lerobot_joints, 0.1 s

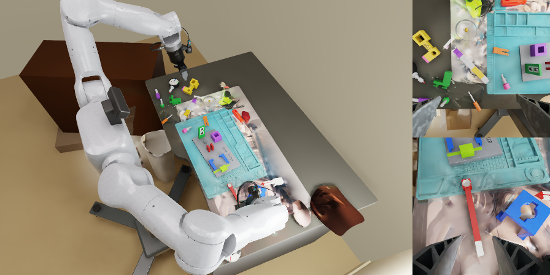R joints 39 -29 -77 -90 59 -4 48, 388 -304 111, 10 49 -87, 97 -23 -1, 33. L joints -80 -53 90 -106 -155 58 12, 379 315 304, 15 -3 -99, -5 -100 2, 83. Camera 68 -577 1118, 26 51 -82, 89 -45 0
{"right_j1.pos": 39.1, "right_j2.pos": -28.7, "right_j3.pos": -76.7, "right_j4.pos": -89.5, "right_j5.pos": 59.2, "right_j6.pos": -4.2, "right_j7.pos": 48.1, "right_grip.pos": 40, "left_j1.pos": -80.1, "left_j2.pos": -52.7, "left_j3.pos": 89.7, "left_j4.pos": -106.5, "left_j5.pos": -154.5, "left_j6.pos": 57.7, "left_j7.pos": 12.4, "left_grip.pos": 100}

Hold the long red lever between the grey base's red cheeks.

{"right_j1.pos": 29.4, "right_j2.pos": -32.0, "right_j3.pos": -73.6, "right_j4.pos": -82.4, "right_j5.pos": 57.8, "right_j6.pos": -14.6, "right_j7.pos": 49.5, "right_grip.pos": 39, "left_j1.pos": -80.1, "left_j2.pos": -52.7, "left_j3.pos": 89.7, "left_j4.pos": -106.5, "left_j5.pos": -154.5, "left_j6.pos": 57.7, "left_j7.pos": 12.4, "left_grip.pos": 100}
